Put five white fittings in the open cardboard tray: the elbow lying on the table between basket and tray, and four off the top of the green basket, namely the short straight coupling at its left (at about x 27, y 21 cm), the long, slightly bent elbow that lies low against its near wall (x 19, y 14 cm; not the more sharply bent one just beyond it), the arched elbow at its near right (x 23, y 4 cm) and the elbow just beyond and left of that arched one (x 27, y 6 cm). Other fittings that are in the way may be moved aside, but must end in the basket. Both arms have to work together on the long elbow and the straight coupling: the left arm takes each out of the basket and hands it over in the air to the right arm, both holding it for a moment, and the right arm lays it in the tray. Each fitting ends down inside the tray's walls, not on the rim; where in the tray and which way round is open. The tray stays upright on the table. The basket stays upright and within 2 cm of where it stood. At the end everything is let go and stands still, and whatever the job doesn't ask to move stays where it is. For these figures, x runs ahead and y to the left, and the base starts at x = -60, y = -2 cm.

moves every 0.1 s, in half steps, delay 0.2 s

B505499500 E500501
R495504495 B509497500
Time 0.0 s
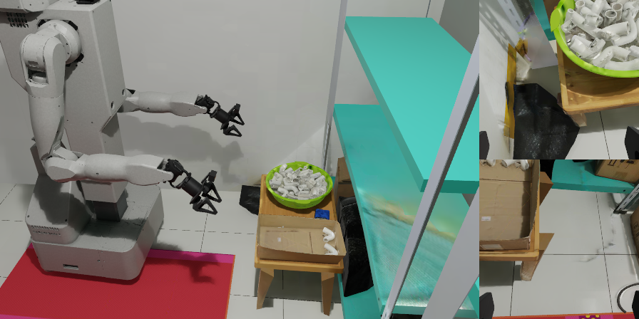C535 R483766556577560479486484402089e335738588 L506768702579561497484516403089e356738717 E500553

R493506495 B514496500
R495502497 B517494500
R496502499 B518494500
B519494500
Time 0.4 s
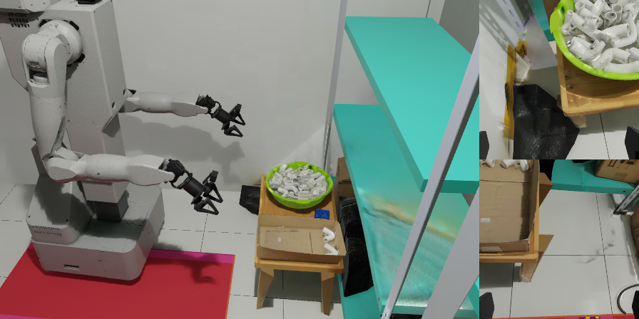C535 R485766555577560479486484402089e337738587 L508768702579561497484516403089e357738717 E500553

B519494500
B519494500
B519493500
B518493500
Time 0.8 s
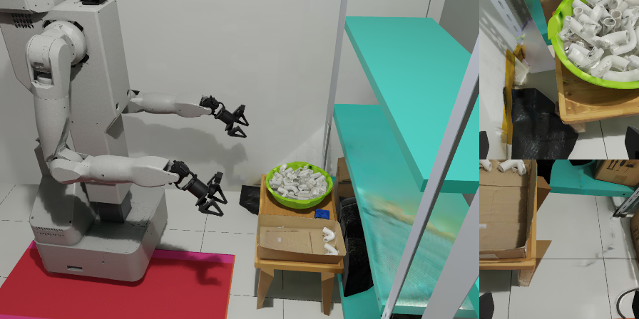C535 R489766553577560479486484402089e341738585 L512768699579561497484516403089e361738715 E500553

B518493500
B518494500
B519494500
B519494500
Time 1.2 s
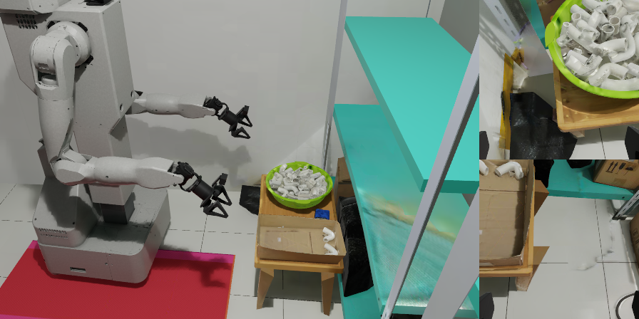C535 R494766551577560479486484402089e345738583 L517768697579561497484516403089e366738712 E500553

B519493500
B519493500
B518493500
B518494500
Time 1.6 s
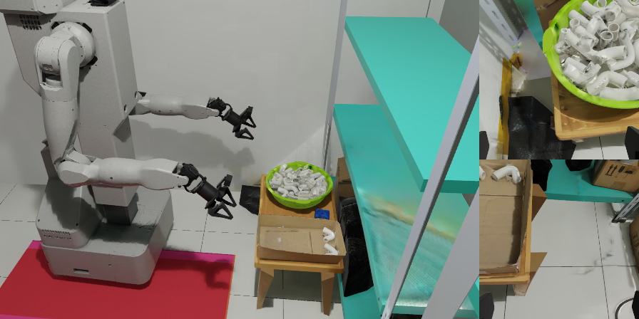C535 R498766549577560479486484402089e350738581 L521768695579561497484516403089e370738710 E500553

B518494500
B518494500
B519494500
B519493500
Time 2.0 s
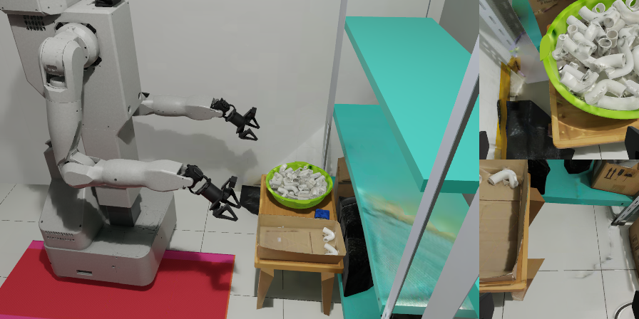C535 R502766547577560479486484402089e354738579 L526768693579561497484516403089e375738708 E500553

B519493500
B519493500
B519494500
B518494500
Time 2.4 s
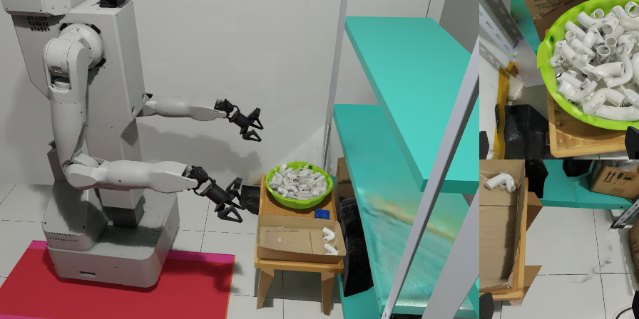C535 R507766545577560479486484402089e358738577 L530768691579561497484516403089e379738706 E500553

B518494500
B518494500
B518494500
B519493500
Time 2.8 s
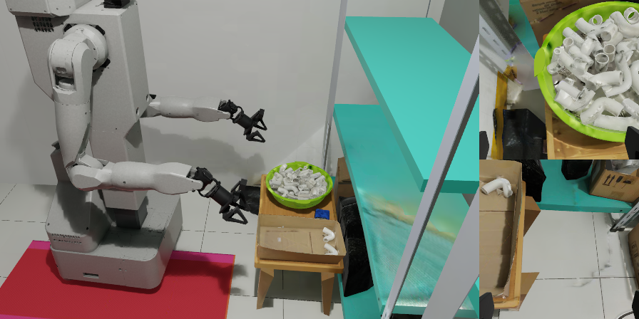C535 R511766543577560479486484402089e363738575 L534768689579561497484516403089e383738704 E500553

B519493500
B519493500
B519493500
B519494500
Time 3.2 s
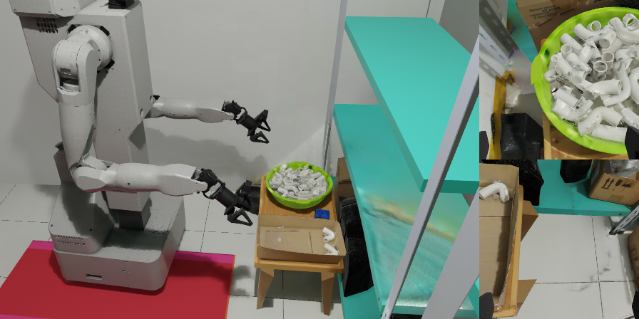C535 R516766541577560479486484402089e367738572 L539768687579561497484516403089e388738702 E500553

B518494500
B518494500
B518494500
B518494500
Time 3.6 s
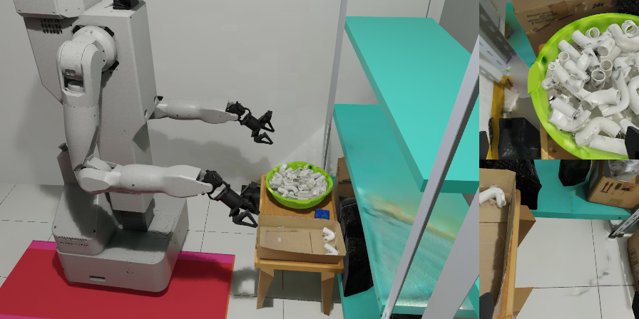C535 R520766539577560479486484402089e372738570 L543768685579561497484516403089e392738700 E500553

B519493500
B519493500
B519493500
B519493500
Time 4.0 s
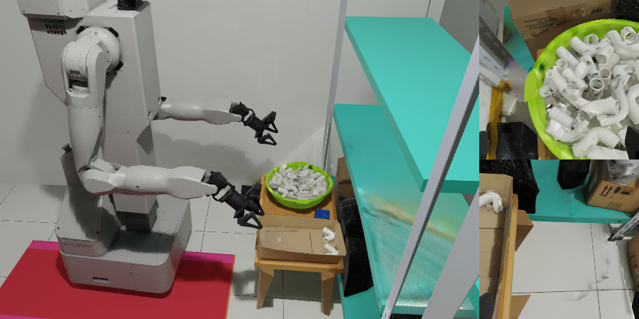C535 R524766537577560479486484402089e376738568 L547768683579561497484516403089e396738698 E500553

B519494500
B518494500
B518494500
B518494500
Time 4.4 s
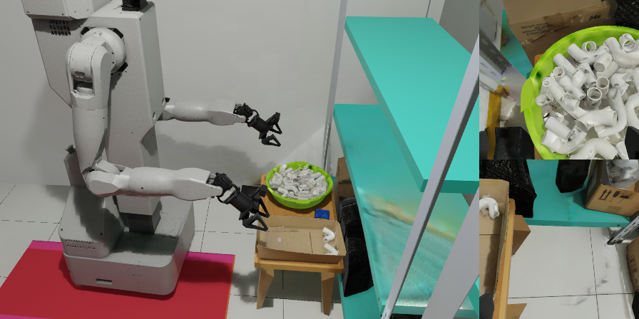C535 R529766534577560479486484402089e380738566 L552768680579561497484516403089e401738696 E500553

B518494500
B519493500
B519493500
B519493500
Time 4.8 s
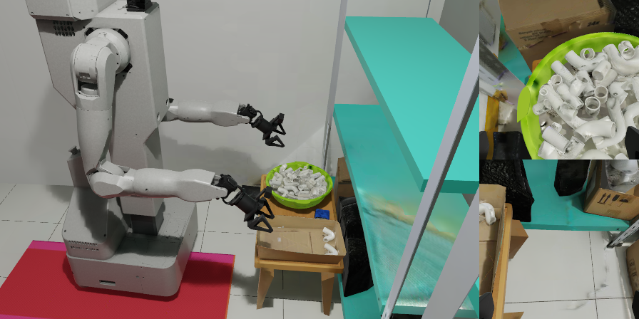C535 R533766532577560479486484402089e385738564 L556768679579561497484516403089e405738694 E500553

B519494500
B518494500
B518494500
B518494500
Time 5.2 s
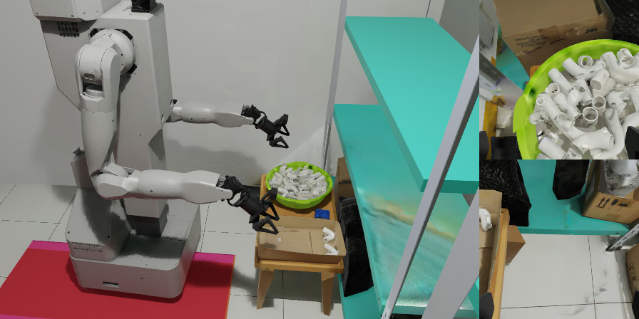C535 R537766530577560479486484402089e389738562 L561768676579561497484516403089e410738691 E500553

B519493500
B519493500
B519493500
B519494500
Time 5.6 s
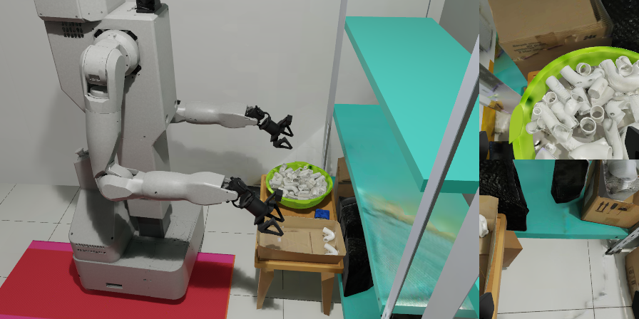C535 R542766528577560479486484402089e393738560 L565768674579561497484516403089e414738689 E500553

B518494500
B518494500
B518494500
B518493500
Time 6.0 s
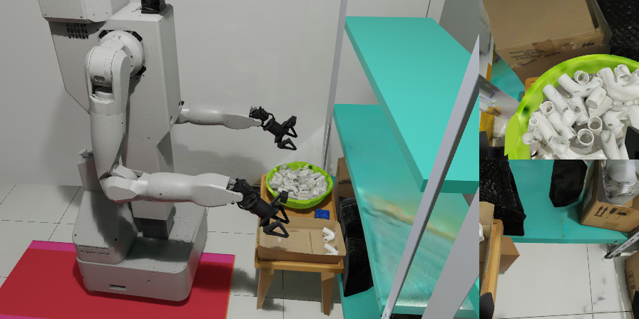C535 R546766526577560479486484402089e398738558 L569768672579561497484516403089e418738687 E500553

B519493500
B519493500
B519494500
B519494500
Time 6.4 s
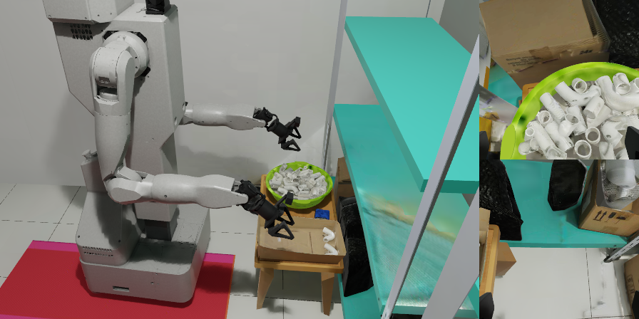C535 R550766524577560479486484402089e402738556 L574768670579561497484516403089e423738685 E500553

B519494500
B518494500
B518493500
B518493500
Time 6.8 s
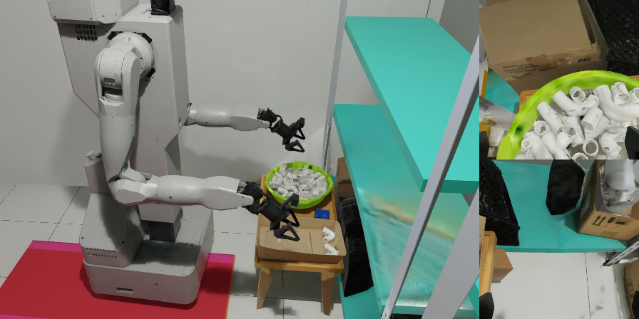C535 R555766522577560479486484402089e407738554 L578768668579561497484516403089e427738683 E500553

B518493500
B519494500
B519494500
B519494500
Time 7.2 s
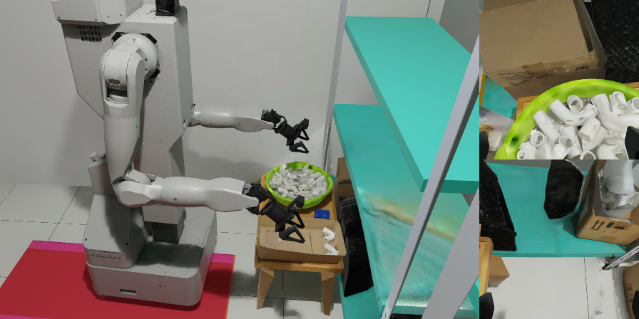C535 R559766520577560479486484402089e411738551 L582768666579561497484516403089e431738681 E500553

B519494500
B519493500
B518493500
B518493500
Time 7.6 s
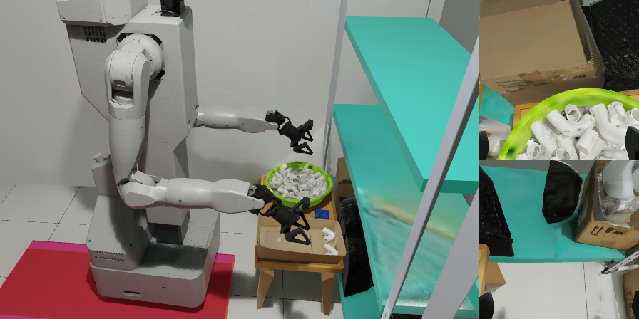C535 R564766518577560479486484402089e415738549 L587768664579561497484516403089e436738679 E500553

B518494500
B514495500
B509497500
B505498500
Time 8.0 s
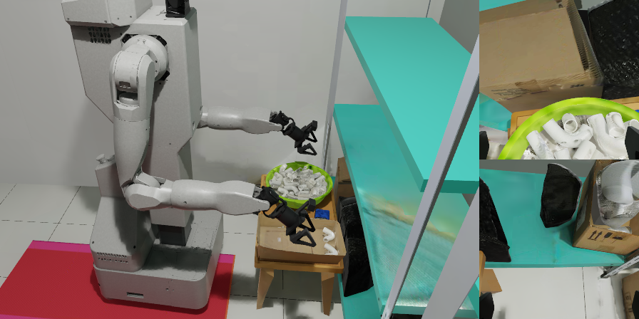C535 R568766516577560479486484402089e419738547 L591768662579561497484516403089e440738677 E500553

hold
hold
hold
hold
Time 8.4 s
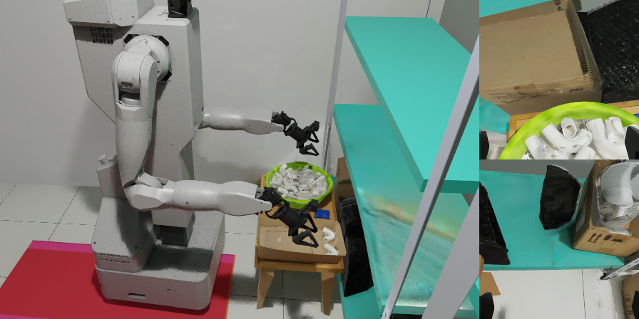C535 R569766515577560479486484402089e421738546 L593768661579561497484516403089e442738677 E500553

R492510527497490505500 L494502503503506504500
R484520555495480509500 L488504504503512508500
R479524562493476509500 L487506510505512509500
R476526558493478509500 L488504516505512507500
R476526554492476511500 L486508512505514509500
R479522552493478509500 L485508510505512509500
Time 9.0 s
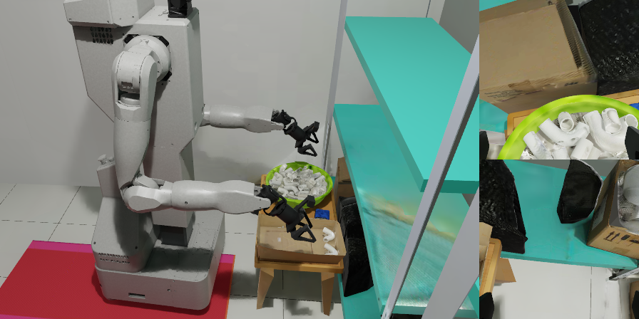C535 R567770525576563487499481402089e418738543 L591769661577564493477517404089e442737681 E500553

R479520554493478509500 L485508510505512509500
R478522558493478509500 L485506510505512509500
R480522555493478509500 L485506510505512507500
R479522554493478509460 L486506512505512507500
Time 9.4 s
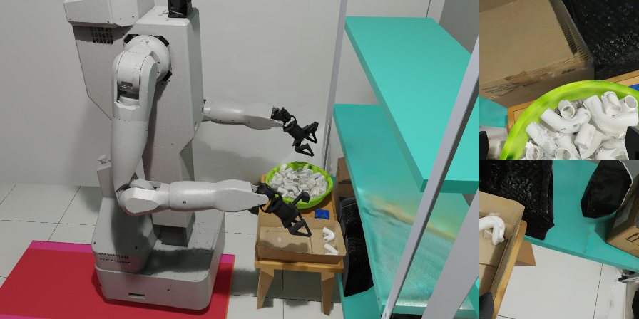C535 R563774536574568495515477404089e415736538 L589770662572569488467518407089e443736689 E500553

R478522556492476511460 L485508510505514509500
R481520551493478509461 L485508510505512509500
R483518551493478509482 L488504512505512509460
R486518555491476509500 L487506510505512509460
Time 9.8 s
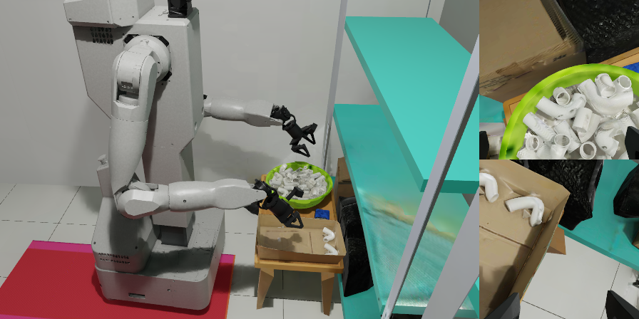C535 R558780549568573504533475409048e414735532 L586772663566573484458519411089e444733697 E500553

R487516548491478507500e512498488 L489504510505512507460
R485516551493480507500e511498494 L492502511505512507470
R482522557493478509500 L490502512505514509486
R480524559495478509500 L492502511505512507500
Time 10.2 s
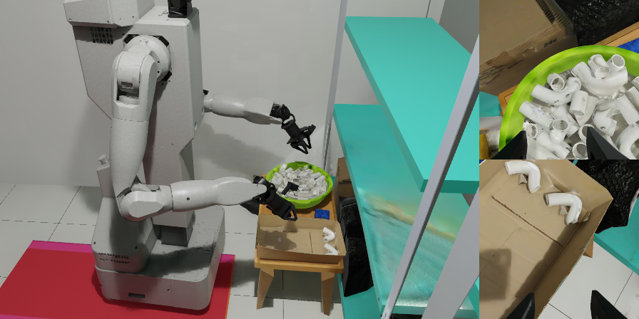C535 R555784560563577511548472417036e416734528 L583774664560578481449519416034e445731705 E500553

R486518557495478509500 L492502513505510507500
R487520548491478509500 L489504510505512509500
R492516542491480507500 L489504508505512509500
R489516550493478507500e525500502 L492502515505512507500
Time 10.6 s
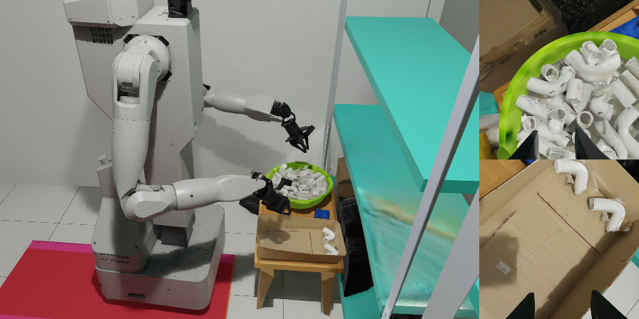C535 R550789574555582518562474426036e418734527 L580775665554581478441518421024e448727712 E500553

R484520557493476509500e525502508 L490502516505512507500
R484520557495480509500 L492502515505512507500
R485516567495478509500 L492504511505512507500
R489518562493478507500 L492504511505514507500
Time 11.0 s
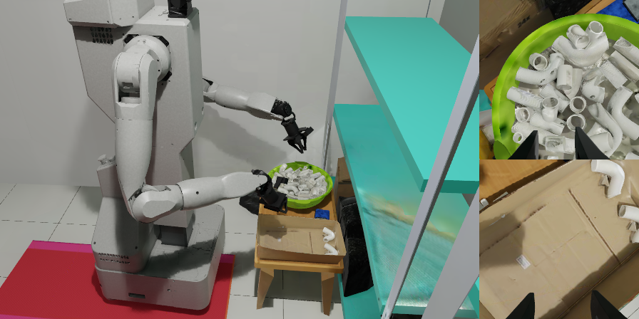C535 R546794583547586520575474439036e424734525 L577776666546585476433516428024e451723718 E500553

R493516551493480507500 L494502511505512507500
R491516552493480507500 L494502515505512507500
R489518560493476509500e534504525 L492500513505512507500
R490514558495478509500e529506532 L494500513505512507500
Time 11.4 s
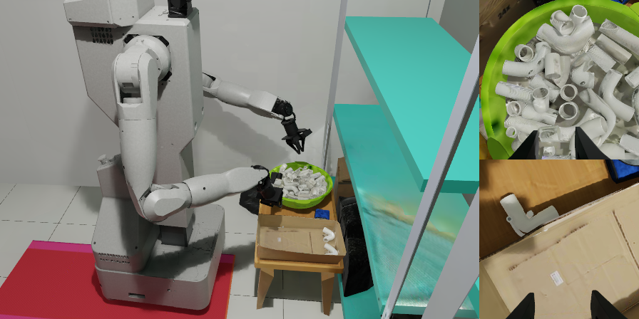C535 R542798595538590524585477452036e430734526 L574778666539588473426513434024e454719724 E500553

R489514566497480507500 L494502513507512507500
R482520571495476509500 L494502513507512507500
R488518558495478507500 L494500513505512505500
R504524552495480507500 L494502513505514507500
